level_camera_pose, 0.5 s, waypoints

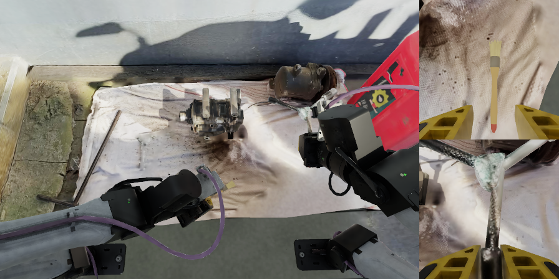R 230 541 232, -4 79 62, 100 0 6, 15. L -17 645 132, 53 79 32, 51 0 -86, 35. Camera 710, 0 92 40, 100 0 0
R558635308496579562600500506015 L496661283553579532551500414035

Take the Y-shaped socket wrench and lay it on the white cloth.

R558670313512578562598499481000 L498667285557575535552500415036
